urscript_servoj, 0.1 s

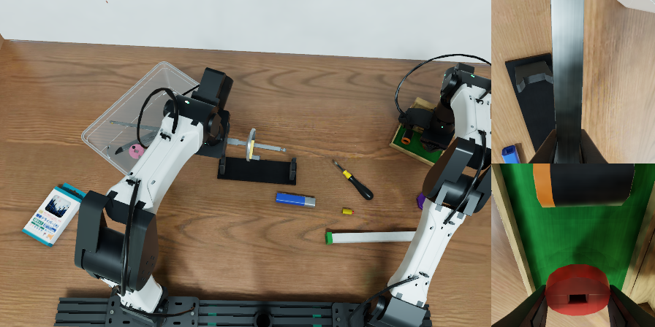R joints -19 148 131 -74 13 -81, 453 -448 40, -7 -20 -98, 88 -48 3, 38. L joints -19 100 81 -52 0 -99, 378 124 164, 32 -10 -94, 93 -14 34, 14. Camera -23 57 933, 41 0 -91, 4 -100 2
servoj([-0.3282, 2.5856, 2.2864, -1.2887, 0.2235, -1.4106]) # right
rq_move(149) # right
servoj([-0.3354, 1.7489, 1.4188, -0.9021, 0.0023, -1.7326]) # left
rq_move(217) # left

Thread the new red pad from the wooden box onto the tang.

servoj([-0.3132, 2.3719, 2.1609, -1.3032, 0.1010, -1.4504]) # right
rq_move(186) # right
rq_move(255) # left
